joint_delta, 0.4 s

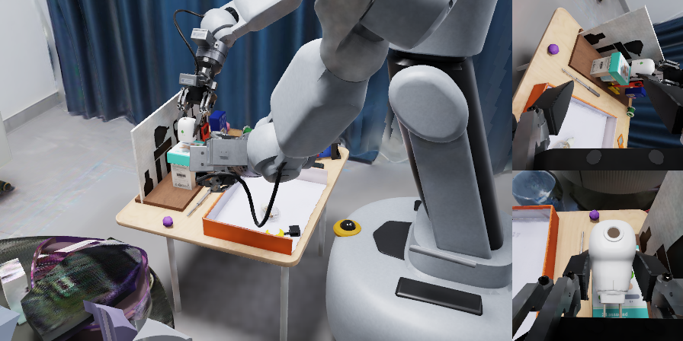R joints -7 71 -54 47 33 0 -49, 538 66 161, 0 73 -68, 100 -2 -2, 39. L joints 44 -11 47 -103 -129 -12 19, 386 272 212, 71 -49 -50, 21 -53 82, 72. Camera -54 1102 756, 32 -80 -51, -93 -36 -1

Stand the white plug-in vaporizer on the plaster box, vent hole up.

R510541488429485535476461 L500500500500500500500501
